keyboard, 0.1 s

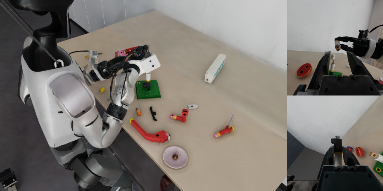R -7 430 703, 26 -9 96, 45 89 -4, 21. L -79 465 689, 89 -41 22, 17 -16 -97, 42. Camera 624, 0 69 73, 100 0 0

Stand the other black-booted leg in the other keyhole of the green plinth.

R> s1 x12 L> x1
